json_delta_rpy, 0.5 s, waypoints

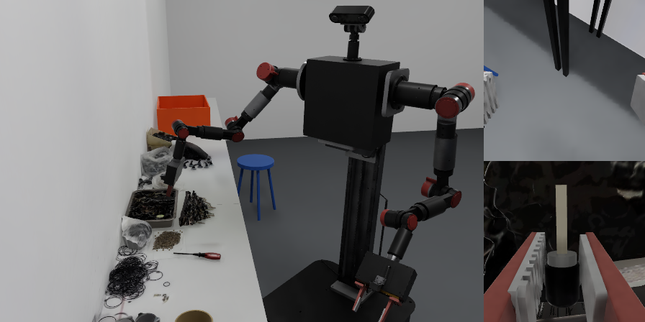R 430 -640 83, 15 -21 -97, -80 -60 0, 17. L 548 396 81, 75 2 -67, 0 -100 -2, 70. Base. Camera 1478 795 872, -68 -64 -34, -69 73 0

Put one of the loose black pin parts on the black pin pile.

{"right": {"position": {"x": -1.7, "y": 7.0, "z": 19.8}, "rotation": {"roll": -0.1, "pitch": -0.4, "yaw": 0.1}, "grip": 0.00}, "left": {"rotation": {"roll": -0.1, "pitch": 0.0, "yaw": 0.0}}, "base": {"forward": -0.2, "left": 0.1, "turn_left": 0.0}}
